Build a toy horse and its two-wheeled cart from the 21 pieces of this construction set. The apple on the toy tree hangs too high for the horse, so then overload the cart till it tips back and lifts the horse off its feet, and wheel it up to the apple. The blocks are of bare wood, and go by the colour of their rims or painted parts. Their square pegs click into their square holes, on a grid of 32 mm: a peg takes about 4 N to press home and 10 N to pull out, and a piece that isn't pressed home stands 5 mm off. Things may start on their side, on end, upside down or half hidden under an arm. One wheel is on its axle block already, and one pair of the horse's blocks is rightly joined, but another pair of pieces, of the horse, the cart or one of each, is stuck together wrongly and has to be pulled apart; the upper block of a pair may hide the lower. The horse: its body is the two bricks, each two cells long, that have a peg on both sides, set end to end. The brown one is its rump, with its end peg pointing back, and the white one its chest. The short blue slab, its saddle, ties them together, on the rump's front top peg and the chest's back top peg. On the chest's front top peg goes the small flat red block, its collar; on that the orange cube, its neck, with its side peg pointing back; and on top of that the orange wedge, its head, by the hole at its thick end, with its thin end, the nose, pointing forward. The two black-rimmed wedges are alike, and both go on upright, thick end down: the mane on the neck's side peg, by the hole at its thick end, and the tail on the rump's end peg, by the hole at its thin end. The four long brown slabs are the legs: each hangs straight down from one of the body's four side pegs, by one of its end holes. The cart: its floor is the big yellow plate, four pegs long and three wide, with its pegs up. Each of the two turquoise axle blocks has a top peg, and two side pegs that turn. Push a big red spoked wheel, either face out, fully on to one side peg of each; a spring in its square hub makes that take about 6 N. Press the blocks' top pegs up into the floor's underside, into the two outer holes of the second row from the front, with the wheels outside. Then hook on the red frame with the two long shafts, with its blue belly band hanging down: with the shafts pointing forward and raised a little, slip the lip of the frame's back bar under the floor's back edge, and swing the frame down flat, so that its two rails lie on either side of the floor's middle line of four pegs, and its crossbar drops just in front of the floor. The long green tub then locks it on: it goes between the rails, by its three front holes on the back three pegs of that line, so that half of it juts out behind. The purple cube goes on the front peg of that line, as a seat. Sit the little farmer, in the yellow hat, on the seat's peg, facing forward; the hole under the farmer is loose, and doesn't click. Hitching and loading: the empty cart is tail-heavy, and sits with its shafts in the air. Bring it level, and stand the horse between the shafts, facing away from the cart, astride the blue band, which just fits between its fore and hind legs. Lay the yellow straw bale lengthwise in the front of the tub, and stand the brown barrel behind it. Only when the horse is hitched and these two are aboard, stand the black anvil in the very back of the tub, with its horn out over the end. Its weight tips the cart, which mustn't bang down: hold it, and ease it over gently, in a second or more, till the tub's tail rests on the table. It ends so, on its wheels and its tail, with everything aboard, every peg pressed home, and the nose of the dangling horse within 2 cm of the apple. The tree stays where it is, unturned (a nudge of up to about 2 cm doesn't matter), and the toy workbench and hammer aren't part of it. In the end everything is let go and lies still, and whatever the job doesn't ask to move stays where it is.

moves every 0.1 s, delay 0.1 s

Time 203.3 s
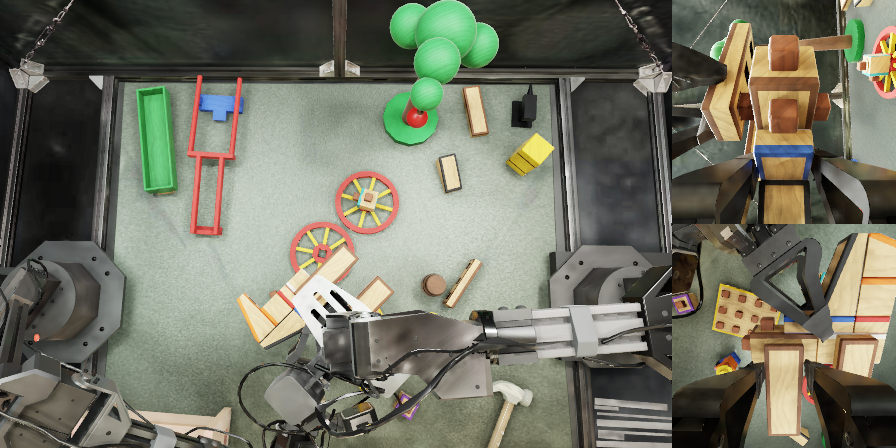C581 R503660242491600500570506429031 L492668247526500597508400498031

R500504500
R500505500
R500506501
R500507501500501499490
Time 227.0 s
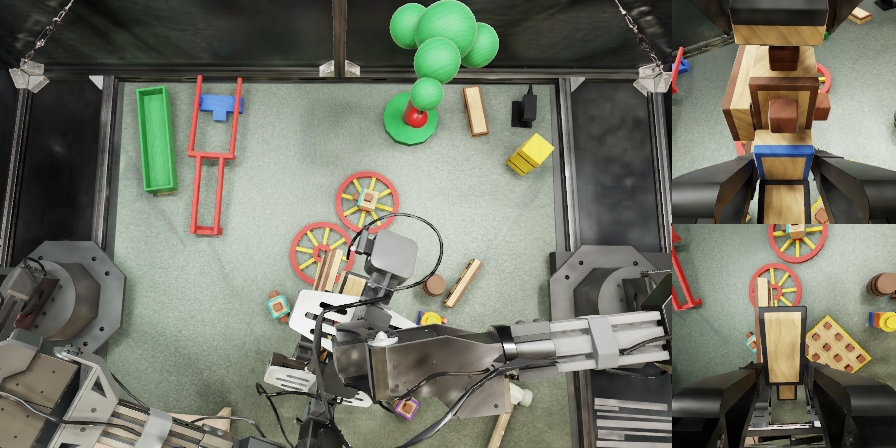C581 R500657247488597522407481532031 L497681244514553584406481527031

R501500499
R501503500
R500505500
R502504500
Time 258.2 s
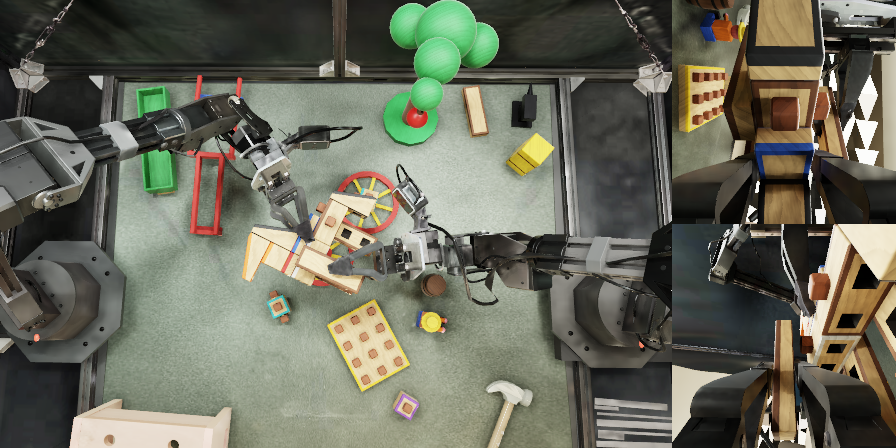C581 R496663261401489494511401498015 L490674270558510419487599502031

hold
hold
R502499499500501500490
R503497498500503501490
R503499498
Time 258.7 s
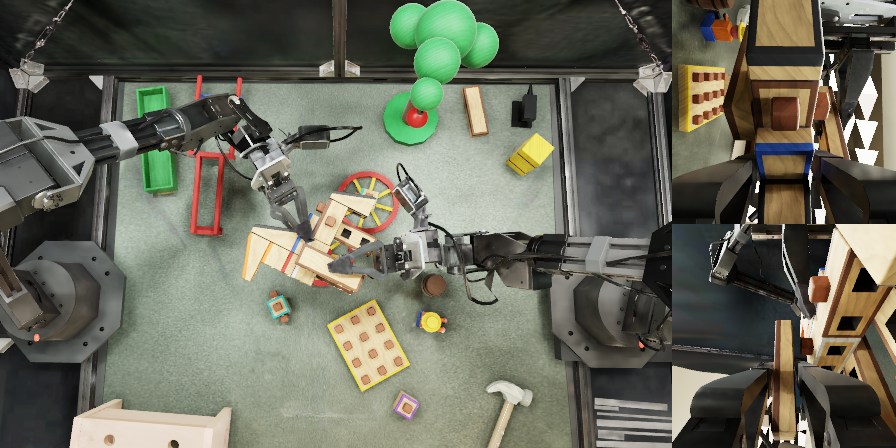C581 R496663263401488497512401497015 L490674270558510419487599502031

R503502495
R503503495
R503506494
R503507495
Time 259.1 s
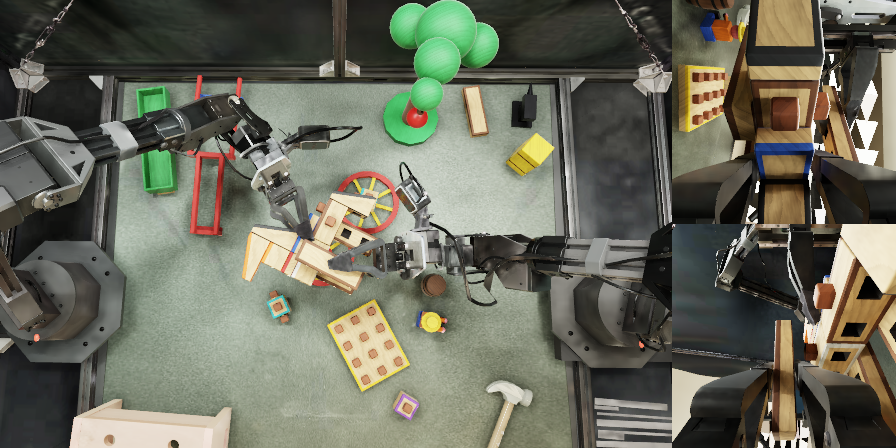C581 R496662263401487498514401496015 L490674270558510419487599502031

R503506495
R503506495
R503506495
R503505495
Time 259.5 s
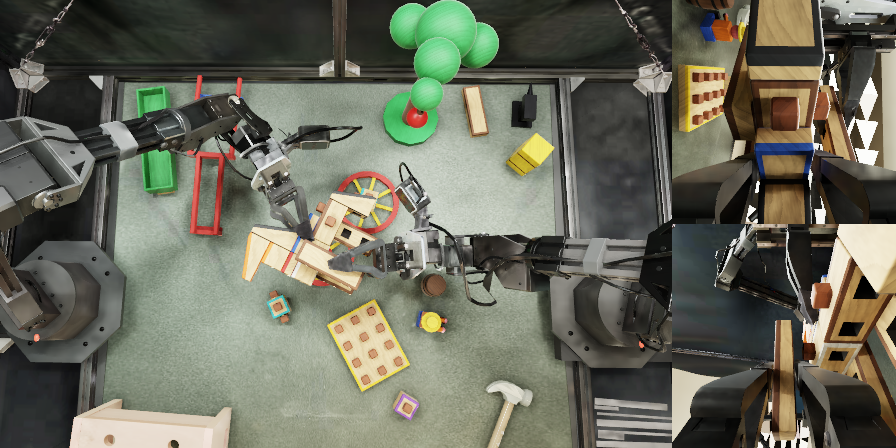C581 R497663262401487498513401497015 L490674270558510419487599502031

R502503495
R501503496
R500501498
hold
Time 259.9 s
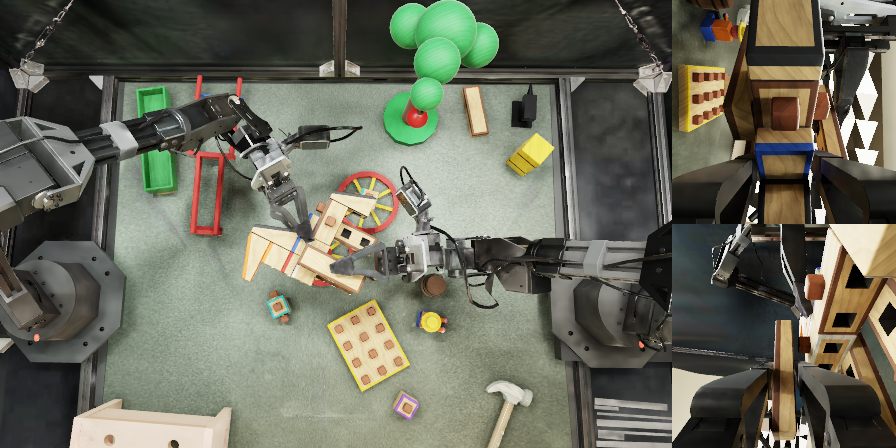C581 R497664261401488497512401497015 L490674270558510419487599502031

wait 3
R500497500
R501494499500499500490
R501494499
R501495499
R501498500
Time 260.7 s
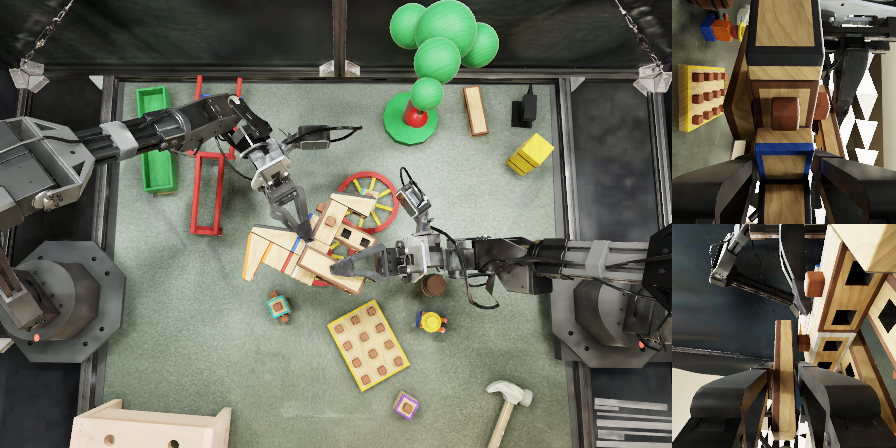C581 R497664261401489497511401497015 L490674270558510419487599502031

R500499501
R500500501
R499501501
hold
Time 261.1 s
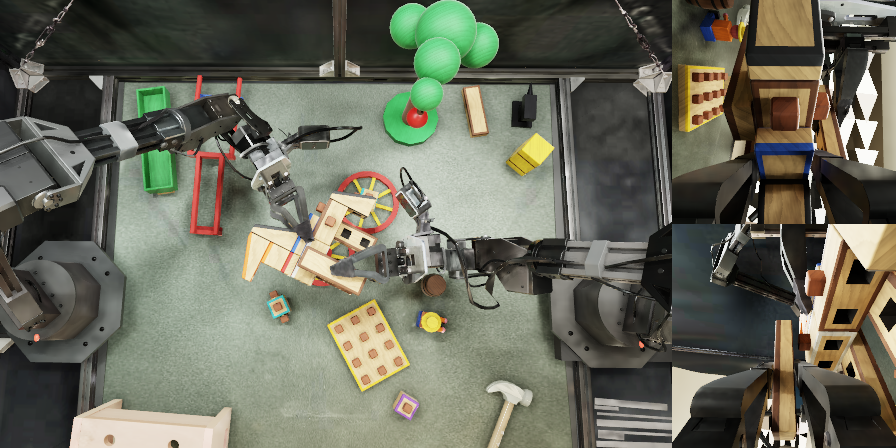C581 R497664261401488496512401497015 L490674270558510419487599502031

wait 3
R500496501
R500492501
R500493502
R500494502
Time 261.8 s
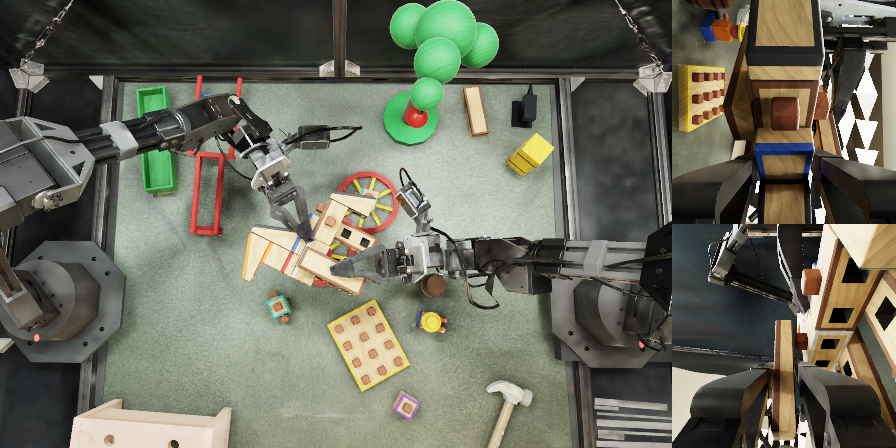C581 R497664261401489496511401497015 L490674270558510419487599502031

R500496502
R500498502
R500500502
hold
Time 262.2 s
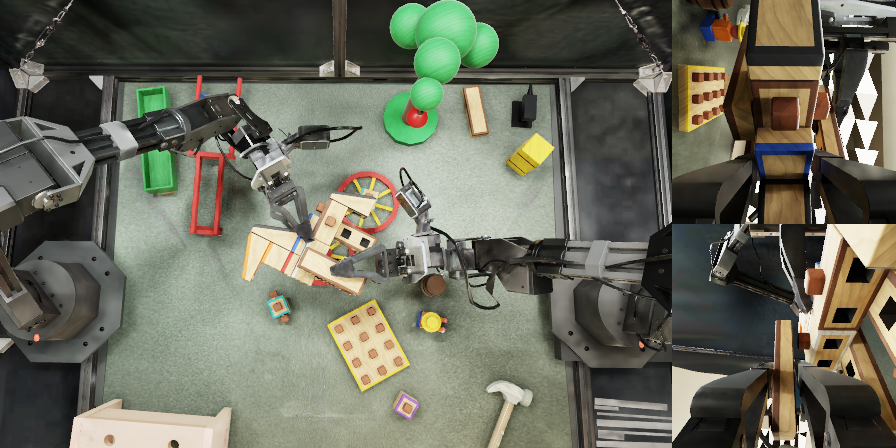C581 R497664260401488496512401497015 L490674270558510419487599502031

R499500502
R500500502
R500499502
R499498502
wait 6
R500497502
R501495501500500501490
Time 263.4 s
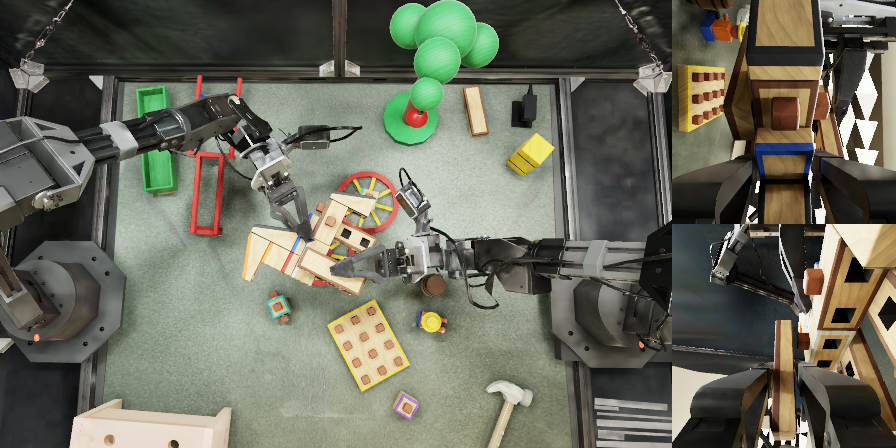C581 R497664261401488496512401497015 L490674270558510419487599502031

R501494501
R500495500
R500497501
R500499500
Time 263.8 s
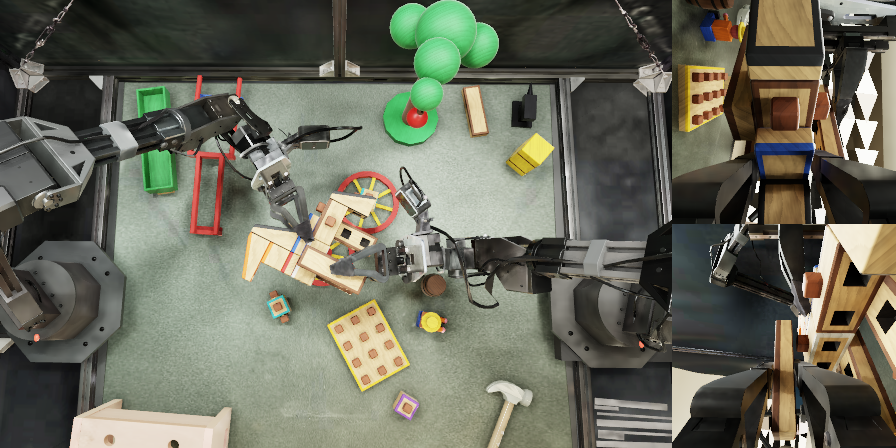C581 R497664261401488496512401497015 L490674270558510419487599502031

R499501500
R500502500
hold
hold
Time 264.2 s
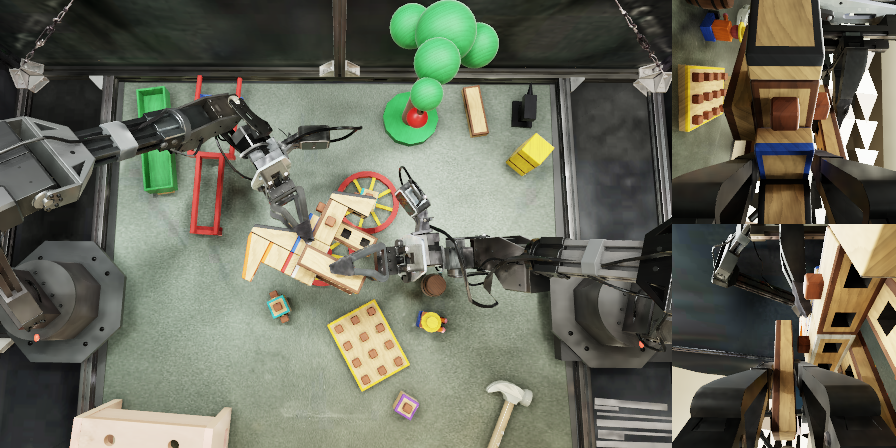C581 R497664261401487496513401498015 L490674270558510419487599502031

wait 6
R500502500
R499503500
R499504501
R499504500
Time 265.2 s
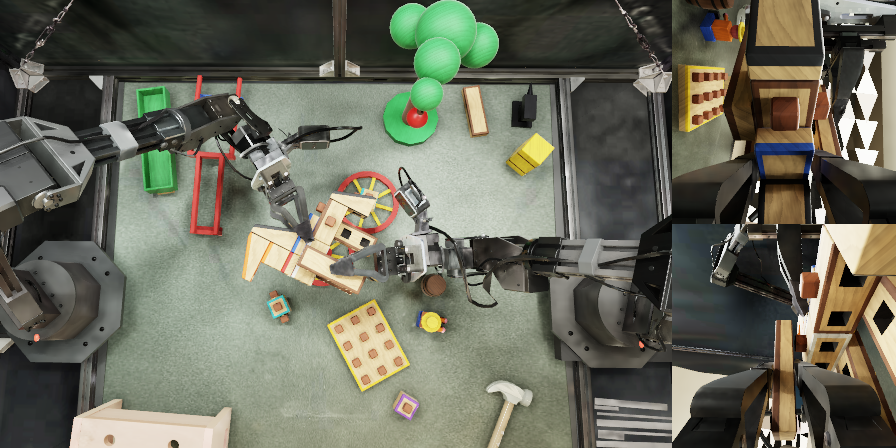C581 R497665261401487496513401497015 L490674270558510419487599502031

R499503500
R499504500
R499505500
R499505500
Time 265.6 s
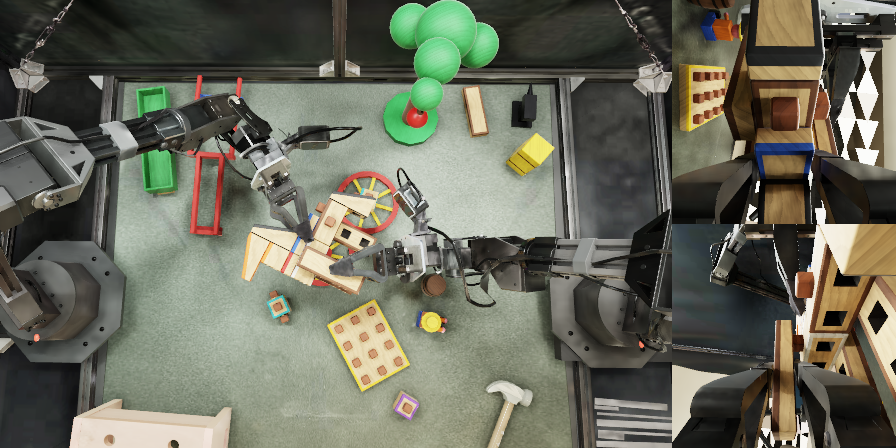C581 R497666261401486496514401497015 L489674270558510419487599503031

R499507501
R500507501500501498490
R499507501
R500511500499501496490
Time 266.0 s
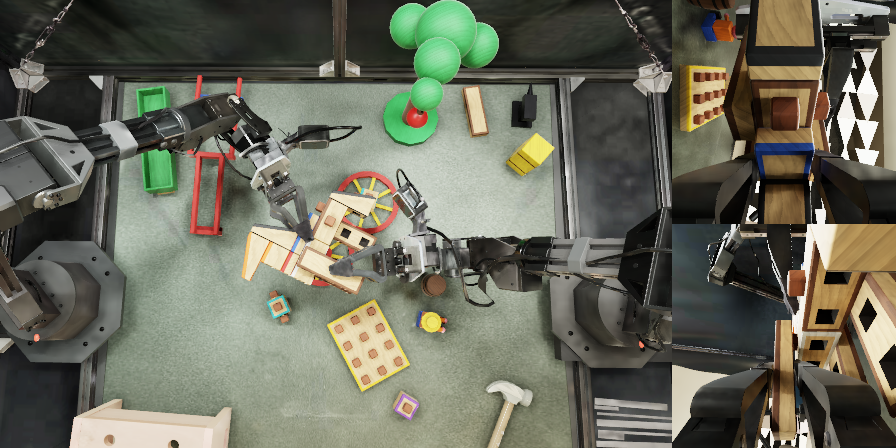C581 R497667261401487496514401497015 L489674271558510419487599503031

R500512500499500496490
R500513501499500496490
R500515500499500495490
R500513499499500496490
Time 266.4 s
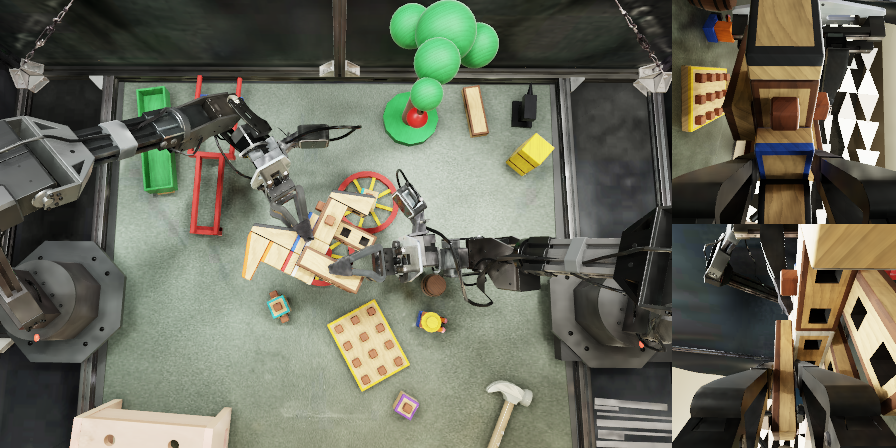C581 R496669261401488496512401497015 L489674271558510419487599503031

R501516500499500494490
R501518499499500494490
R501519499499500494490
R501522500499500493490 L500498500
R500500500500500500490 L500498500
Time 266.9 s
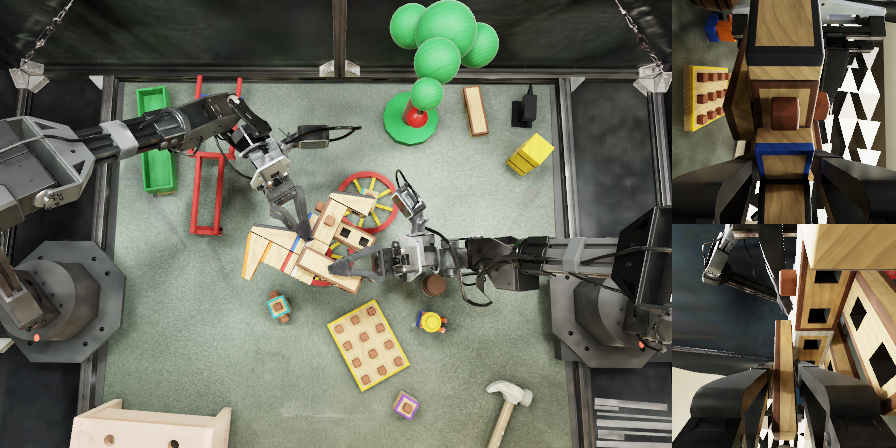C581 R496669261401488496512401497015 L489675271558511419487599503031

R500500500 L501497500
R500502500 L501497500
R500504500
R500508500500501497490
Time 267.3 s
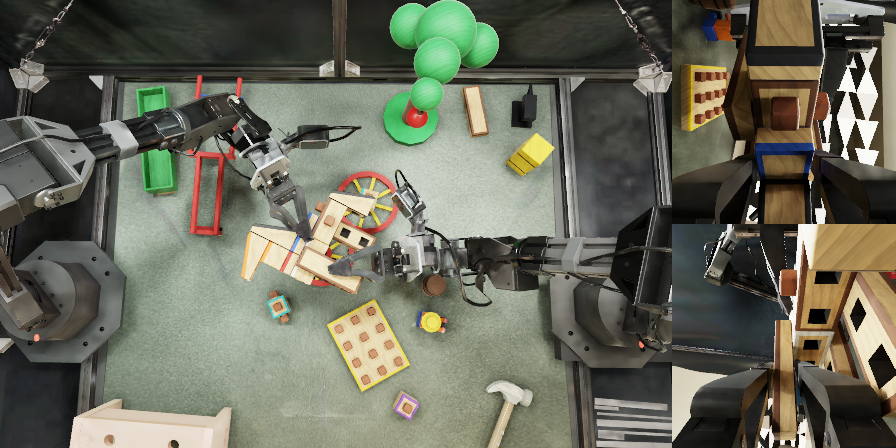C581 R496669261401487496513401497015 L489674271558510419487599503031

R500513500499502496490
R500514500499503495490
R500516500500503492490
R501516501500502490490
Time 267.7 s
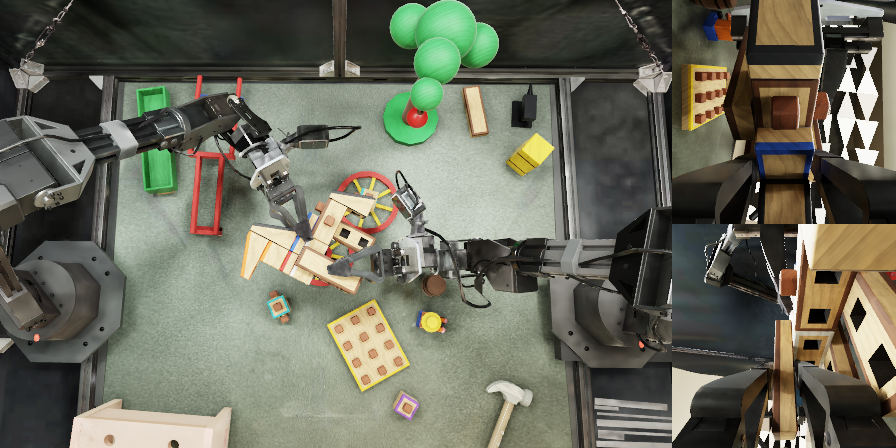C581 R496669261401488498512401497015 L489674271558510419486599503031

R502516501499500491490 L501498500
R503516501497498492490 L502498500
R503516501496496496490 L502498500
R503517500496495498490 L501499499
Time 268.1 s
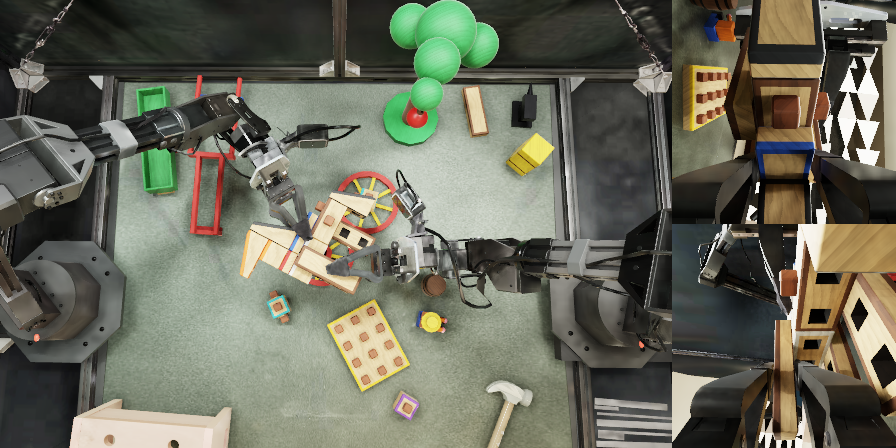C581 R496669261401490496510401498015 L489674271558510419486599503031

R502517500497497500490 L501498499
R501516500499499501490 L501498499
R501517500500502499490 L501498499
R500516499500505497490 L501498499
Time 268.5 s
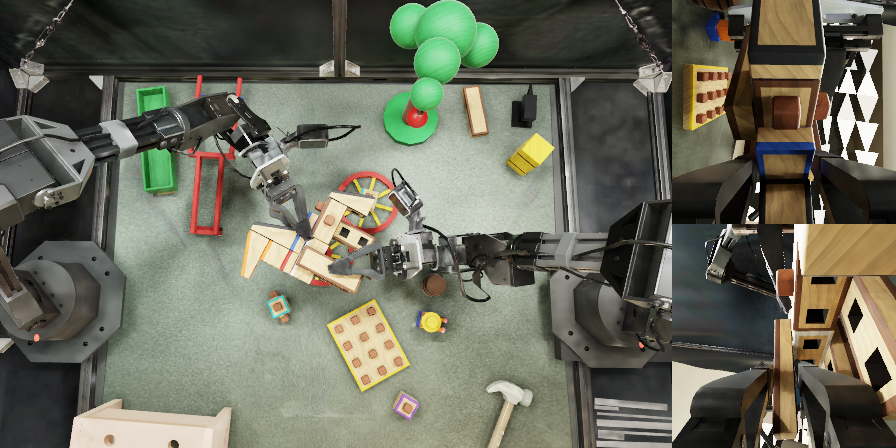C581 R496669261402484494516401498015 L489675271558510420485599502031

R500516500502505494490 L501498499
R501515501504504493490 L501498499
R502515501503500491490 L502498499
R502514502502498489490 L502498500
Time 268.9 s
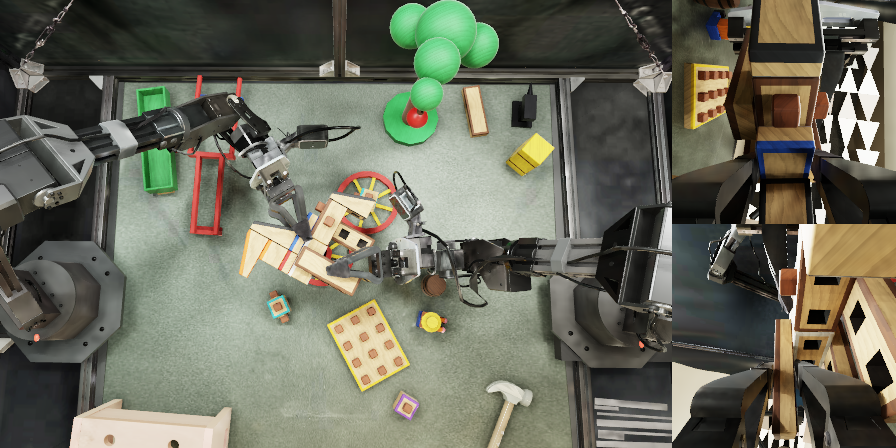C581 R495670261401485496515401494015 L489675271558511419486599503031

R503514502498499491490 L502497499
R503515501495501494490 L502497500
R503514501495501496490 L502498500
R502514501497501496490 L502498500
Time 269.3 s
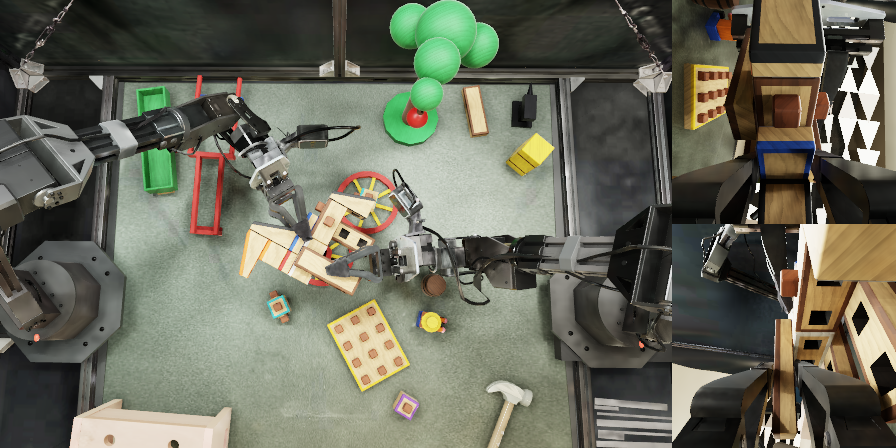C581 R495669261401487495513401495015 L489675271558511419486599503031

R502514501498501495490 L502498500
R503514500498501495490 L502498499
R503515500498501494490 L502498499
R503515500498501494490 L501498499
R503514501498501495490 L502498499
R503515502498501495490 L502498499
R503514501498501495490 L502498499
R502515501498501495490 L501498499
R503512501498501495490 L501498499
R503508500498501495490 L502498499
R503506501498501496490 L502498499
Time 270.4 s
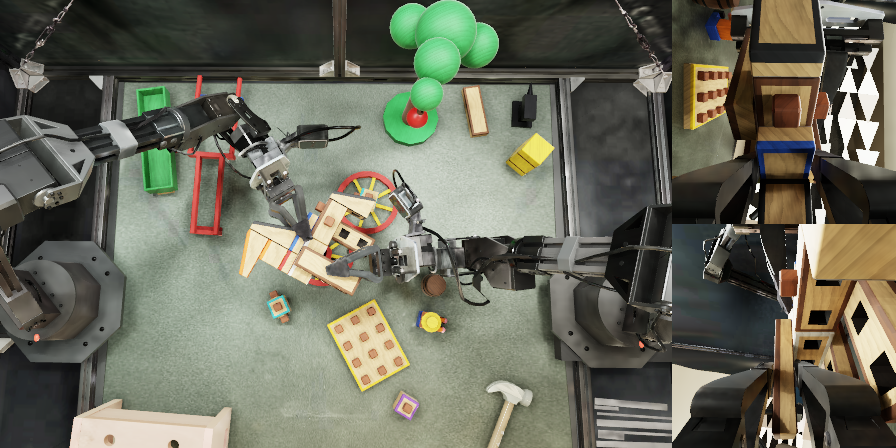C581 R495669261401487495513401496015 L489675271558510419486599503031

R503505501498501496490 L502498499
R503506501498501496490
R503505500499500497490
R503505500499500497490
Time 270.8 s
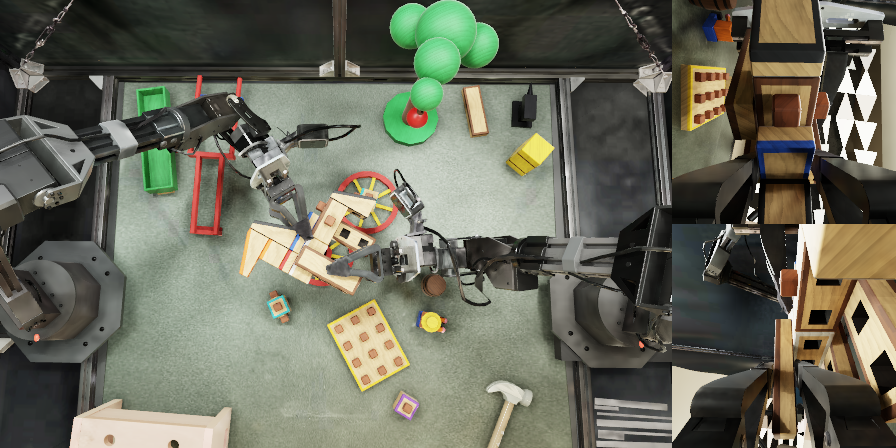C581 R496669261401488496512401496015 L489674271559510419486599502031

R503505500499500497490
R503504501499501497490
R503503500
R503503500
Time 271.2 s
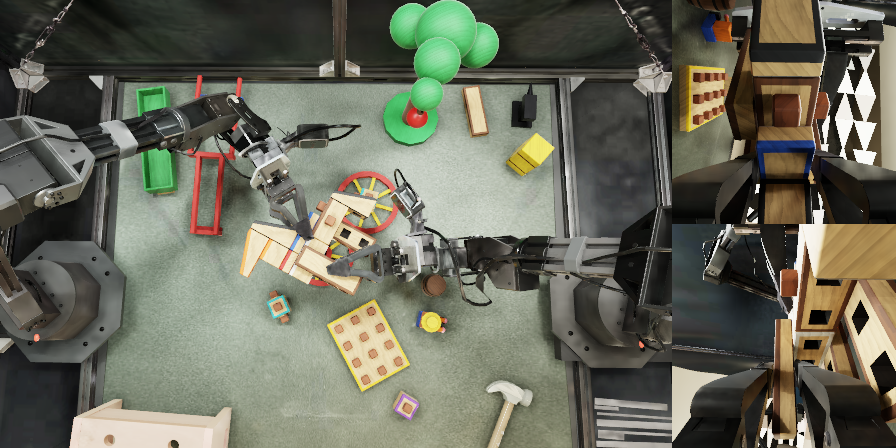C581 R496668261401488496512401496015 L489674271559509420487599501031

R502502500
R502501500
R502502501 L499502499
R502500501499500499490
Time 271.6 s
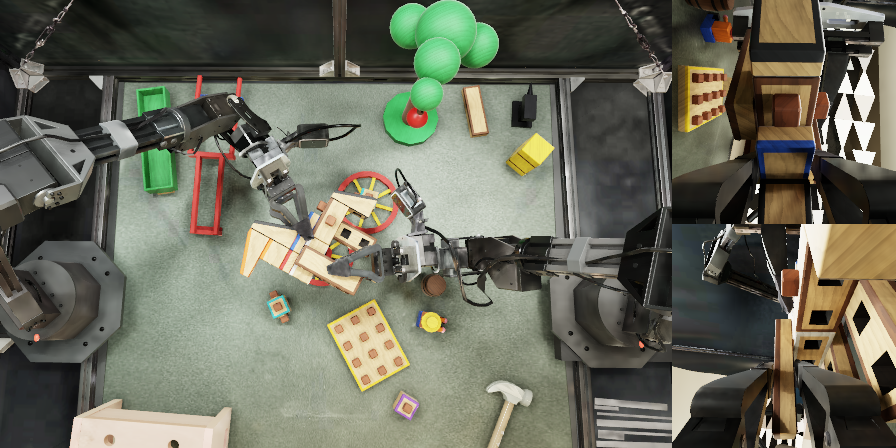C581 R496668261401489496511401496015 L490674271559509420487599501031

R502499501
R502499500
R503498500
R503498500 L500502499
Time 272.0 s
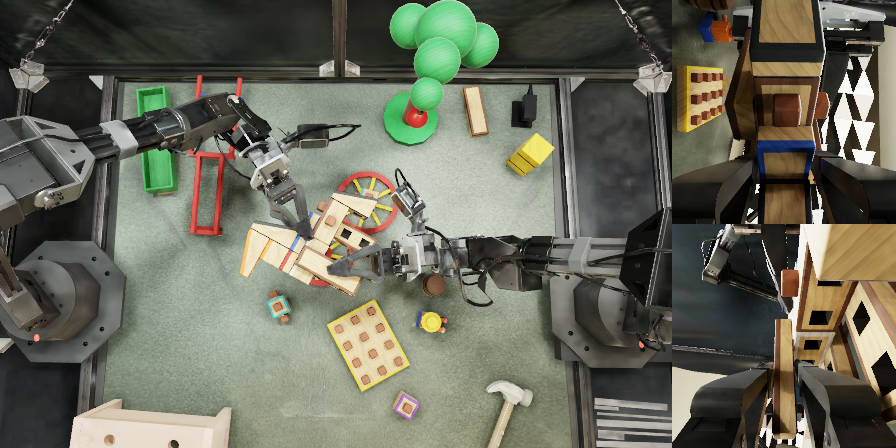C581 R496668261401489495511401497015 L490673271559508420487599501031

R502497501499501500490 L499502500
R502497500 L499503500
R502496501 L499503500
R502495502 L499503500
R502495501 L499503500
R502495501 L499503500
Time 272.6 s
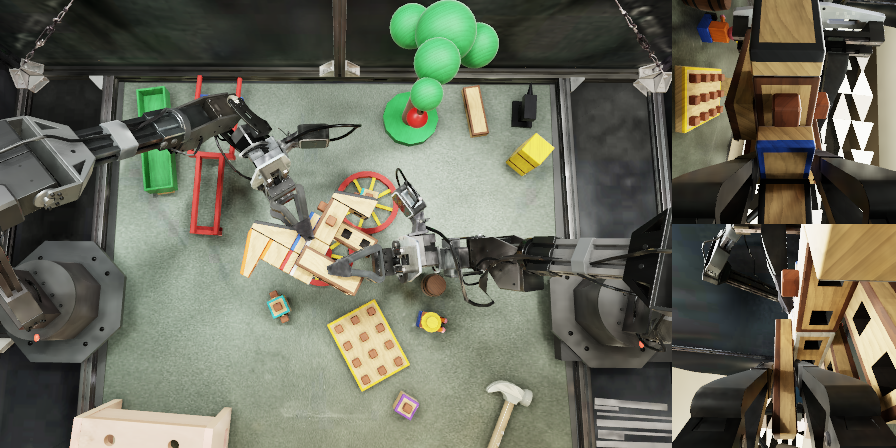C581 R496667261401489496511401497015 L490673271559508420487599501031

R502495501 L498504499
R502496501 L499503499
R502495501 L499503499
R502495501 L498503499
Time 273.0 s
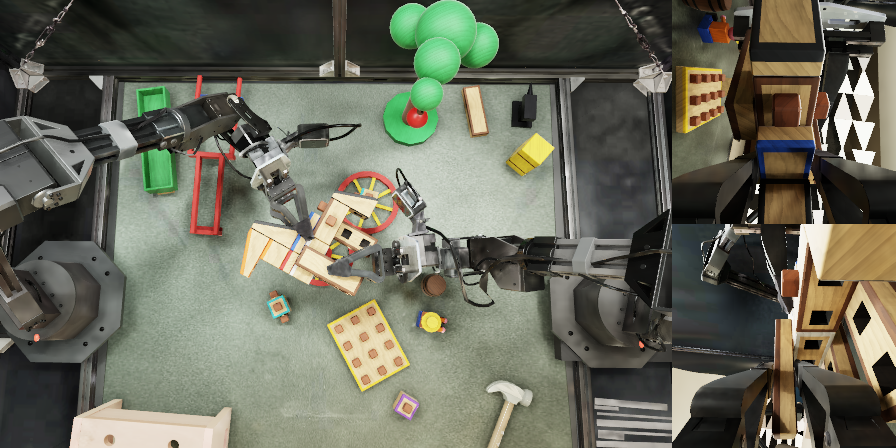C581 R496667261401490496510401497015 L490673271559509420487599502031

R502495500 L498502500
R501495501 L498503499
R501496501 L498503500
R500496501 L498502500
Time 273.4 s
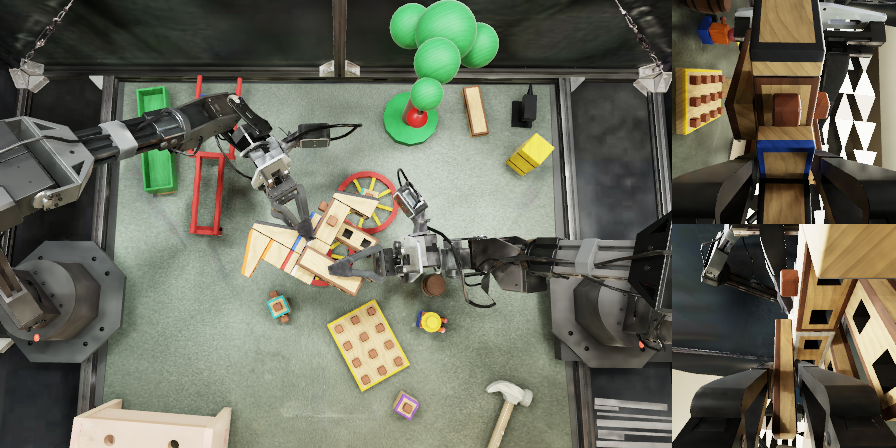C581 R496667261401490496510401497015 L490673271559509420488599502031

R500496501 L498503500
R500497500 L498502500
R500497501 L498502500
R501500500 L498503500
R502502500500500499490 L498503500
R502502500500500498514 L498503500
R502503500500500498511 L498503500
R501502500500500499508 L498503500
R500506500 L498502501
R500506500 L498501501
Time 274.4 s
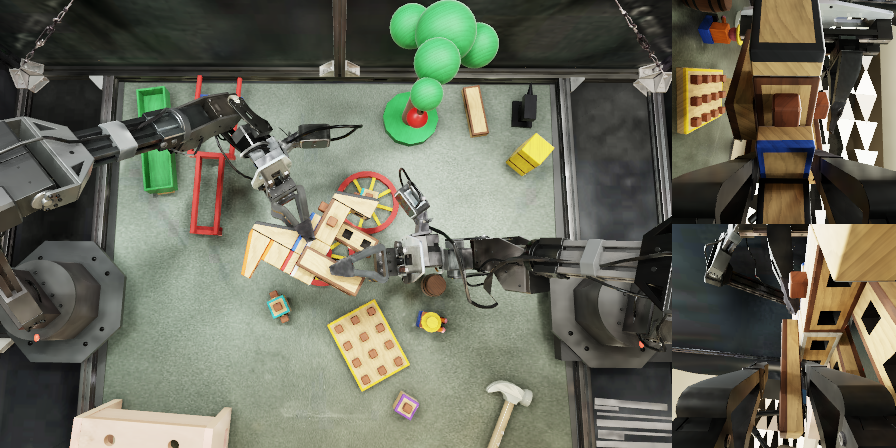C581 R497666261401490496510401497026 L490673271559509420487599502031

R501507500 L499502500
R500506500
R500505500 L500501502
R500504500
R500504500
R500504500
R500504500
R500503500
R500503500
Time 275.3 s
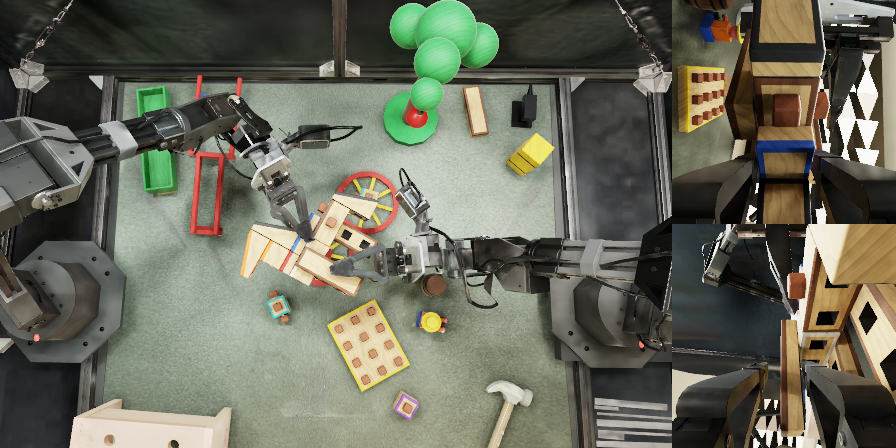C581 R497666261401491496509400497026 L490673271558510419487599503031

R500502501
R500502501
hold
hold
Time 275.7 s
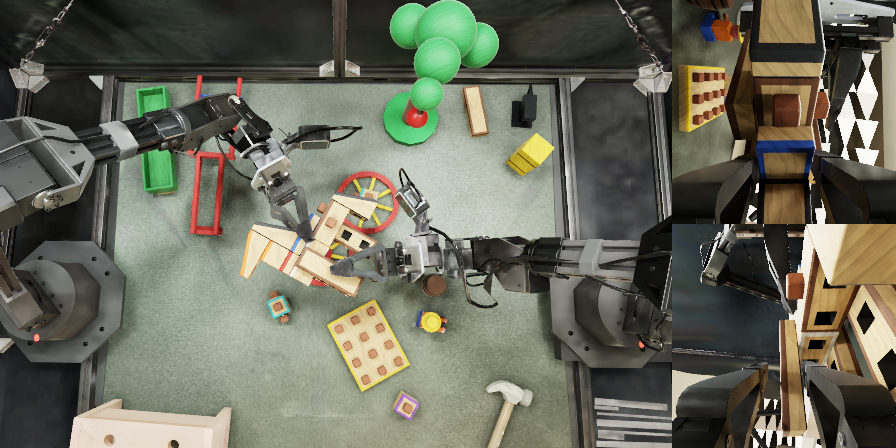C581 R497667261400491496509400498026 L490674271558510419487599503031

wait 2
R506501507
R511500513
R517501520500500500523
R521499521501499501523
R524496524501499501514
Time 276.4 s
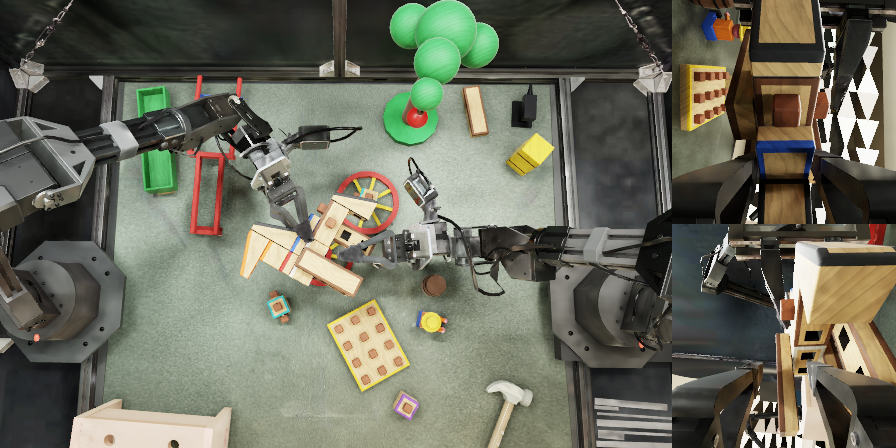C581 R502668268400491497509400498047 L489674271558510419486599503031

R527498527
R527490520503501498500
R527483514505503495500
R533485513509507489500
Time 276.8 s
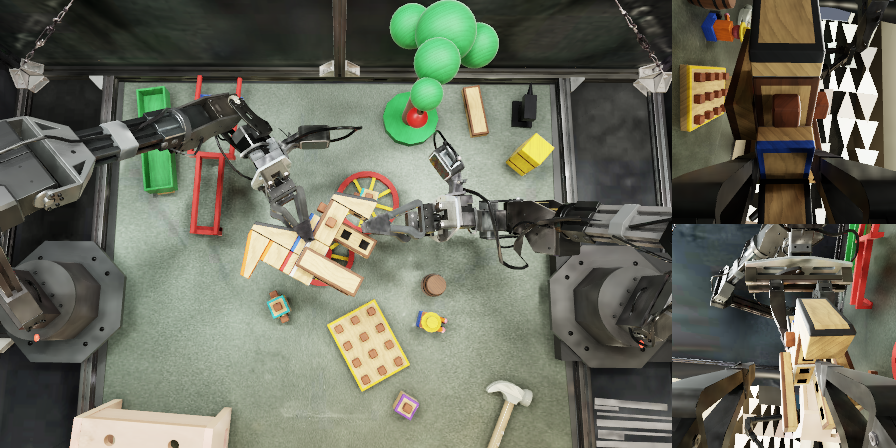C581 R512666277400495500505400496049 L490674271558510419487599502031

R540491518512511485500
R550502529514517480500
R556510536516521476500
R560517541516524474500
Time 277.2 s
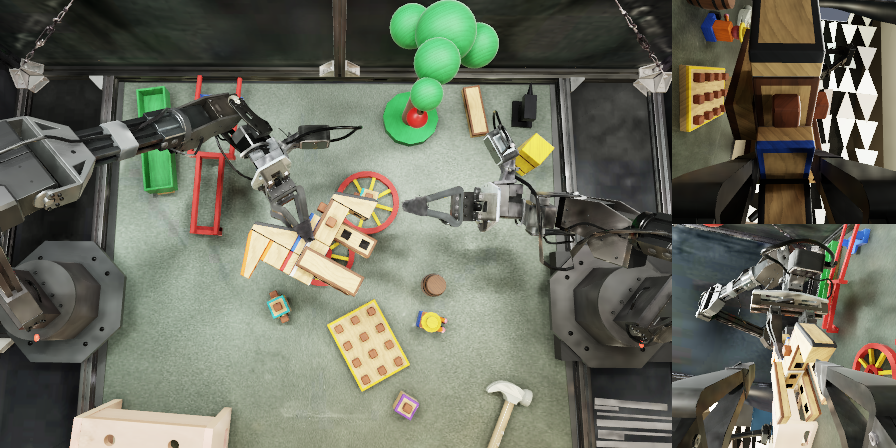C581 R528665286403515520481404481049 L490674271558510419487599502031

R561521544516525473500
R561522546514525472500
R561522546512525471500
R563520546509524469500
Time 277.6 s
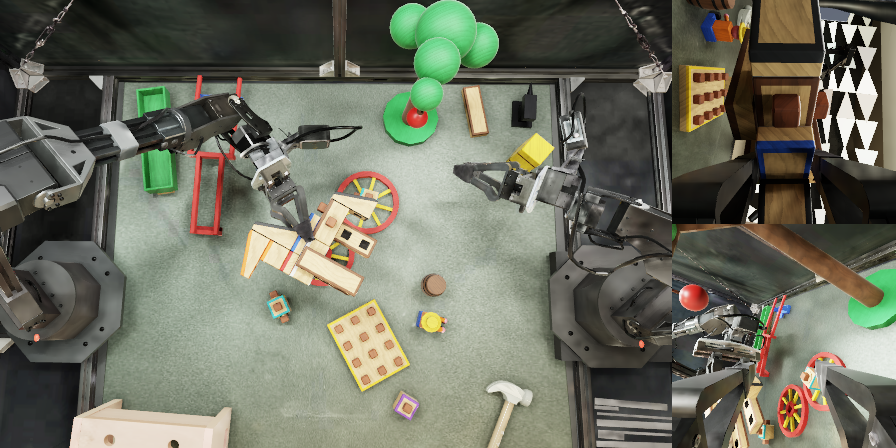C581 R550671303424537553444420476049 L490674271558510419487599502031

R563519545506523468500
R561516546502521464500
R557511547499518461500
R539515542490510462500
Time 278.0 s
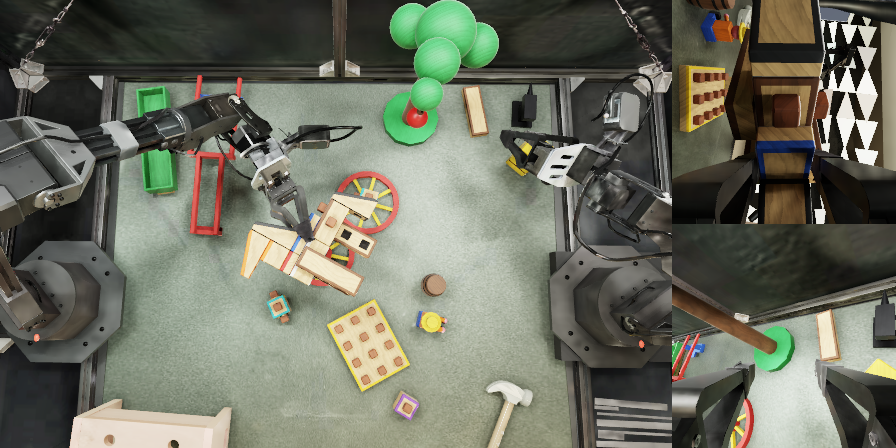C581 R572678318462560571412454492049 L490674271558510419487599502031

R523519540482506464500
R499525536479499472500
R482527534479494478500
R472528531483492485500
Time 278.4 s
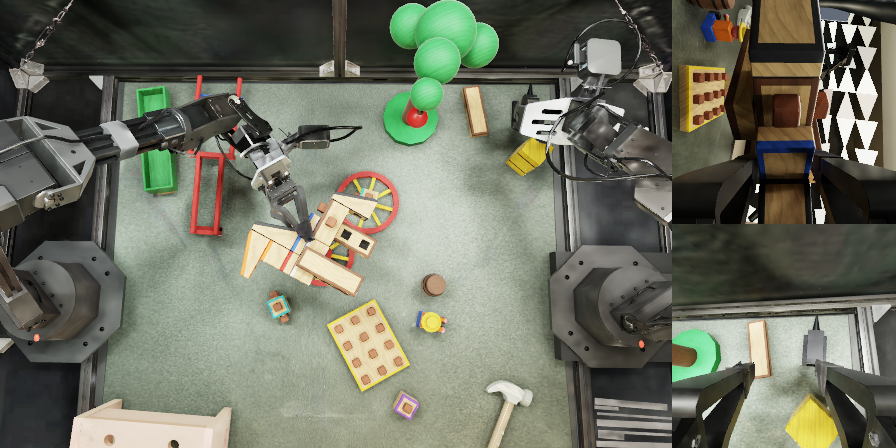C581 R576687330491584554400490498049 L490674271558510419487599502031

R468528529486491490500
R468526527489492494500
R469524527492493496500
R474519524496495498500
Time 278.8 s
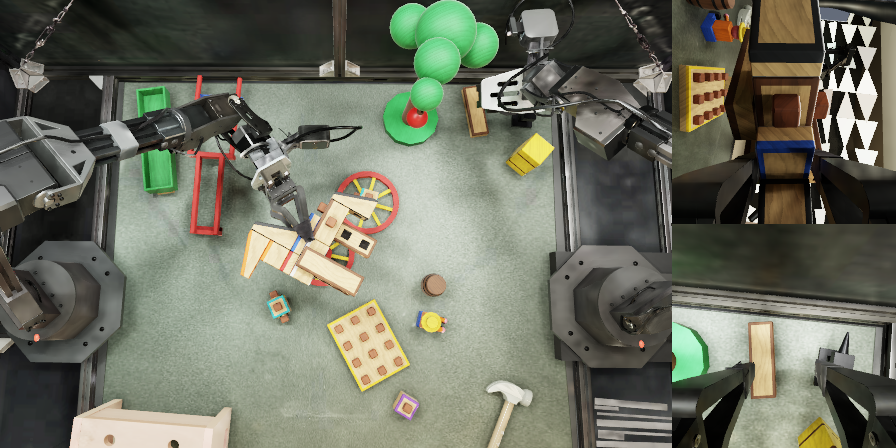C581 R568698340496592539400500490049 L490674271558510419487599502031

R479515522498496499500
R484514517
R489516512
R491510508
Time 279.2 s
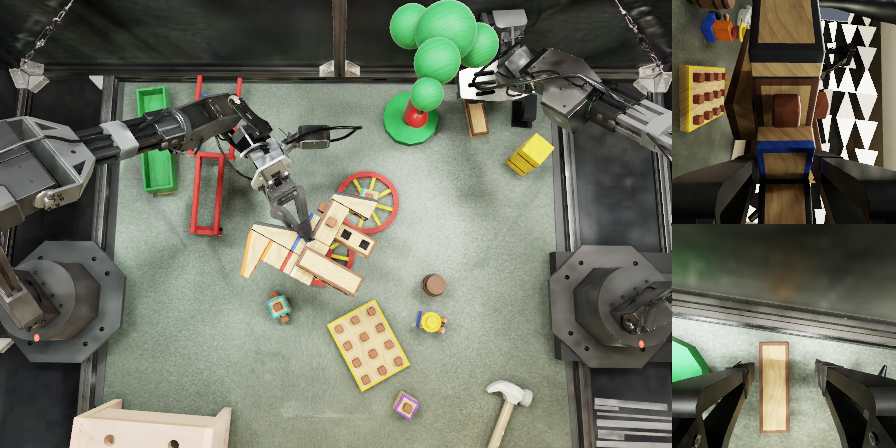C581 R564706344497593536401501487049 L490674271558510419487599502031

R493501506
R494496506
R494495505
R494495505
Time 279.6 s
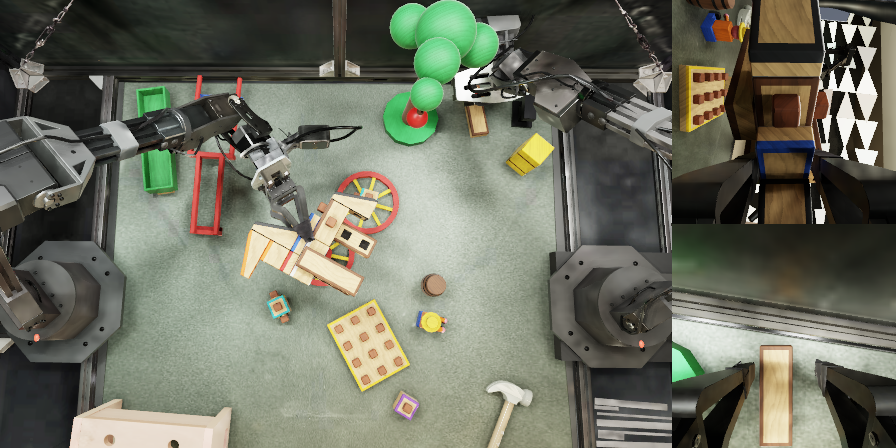C581 R564707345496593536401501486049 L490674271558510419487599502031

R494494504
R495495504
R497497502
R498498500
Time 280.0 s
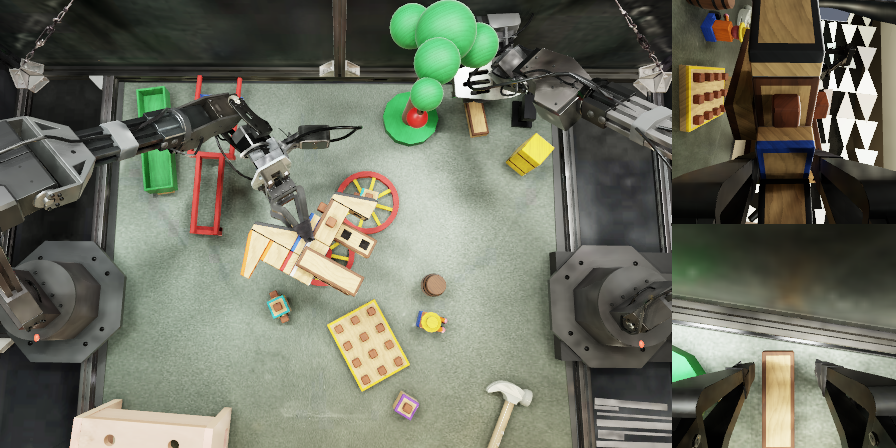C581 R563706346496593537401501487049 L490674271558510419487599502031

hold
R498500499
hold
R498499499
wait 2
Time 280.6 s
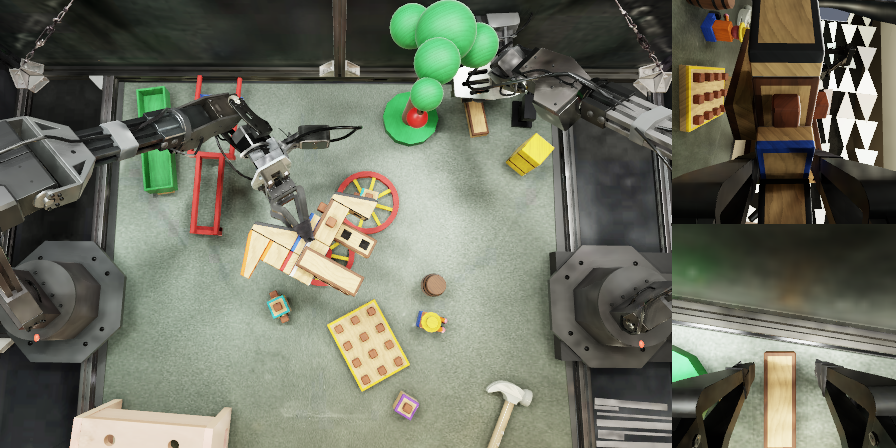C581 R563706346496593537401501486049 L490674271558510419487599502031

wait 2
R500504500
R500508500
R500509499
R500511498
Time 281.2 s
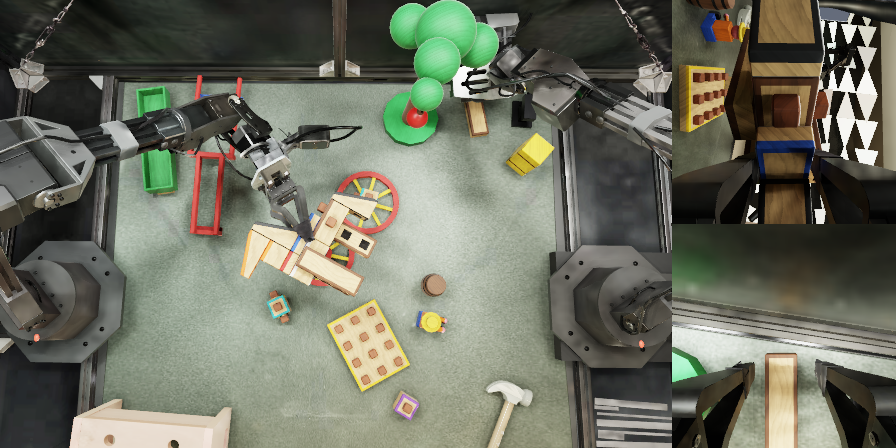C581 R562707347495592538401500487049 L490674271558510419487599502031

R501512498
R501513497
R503512496
R503511496
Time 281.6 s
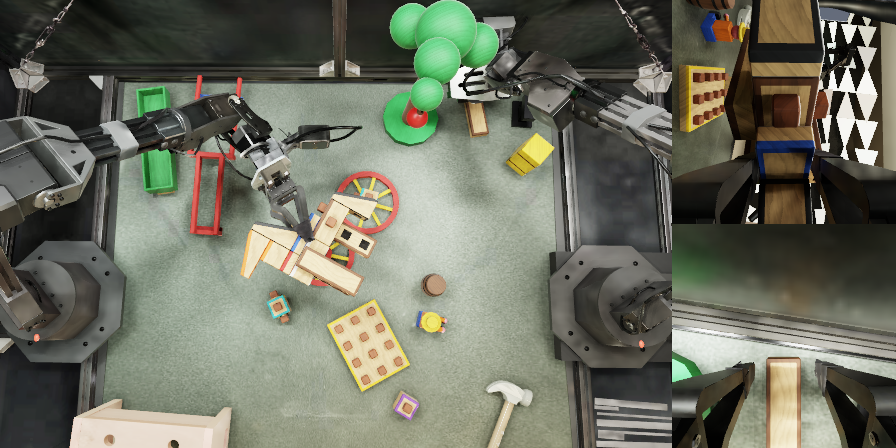C581 R562709347495592538401500487049 L490674271558510419487599502031

R503511495
R504510495
R504508495
R503506496
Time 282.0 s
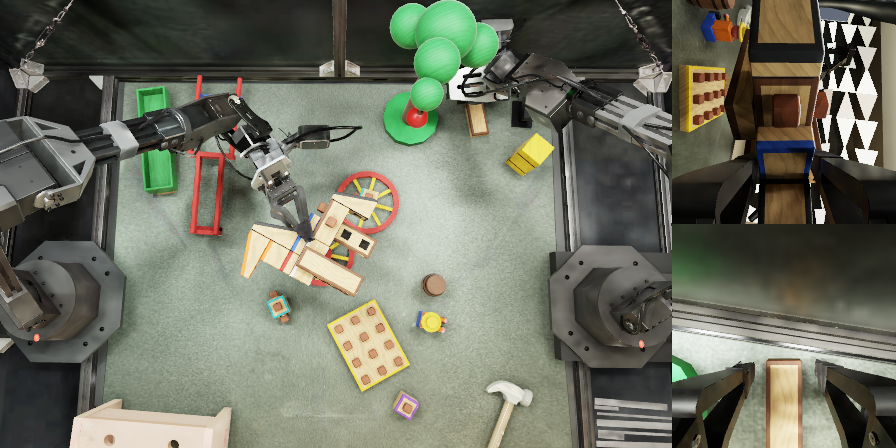C581 R561711347495592539401500487049 L490674271558510419487599502031

R503505495
R503505496
R503505495
R503505496
R501503498
R501502499
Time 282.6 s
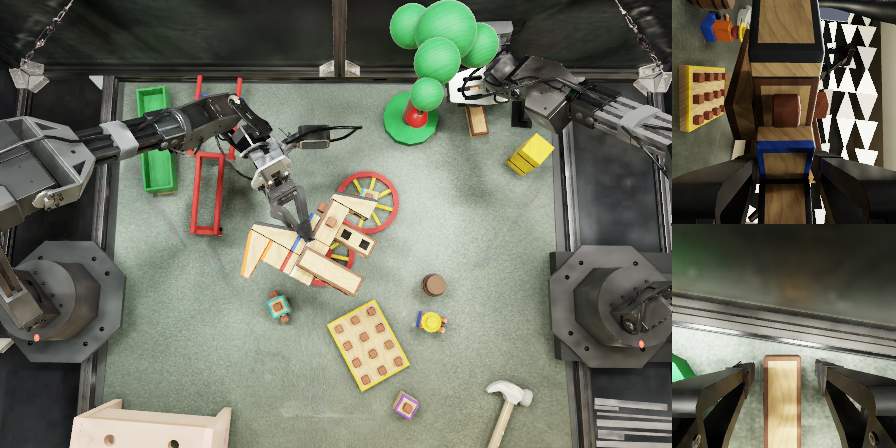C581 R562712346496593537401501486049 L490674271558510419487599502031

hold
hold
hold
R500499500500500500460
R501499500500501500460
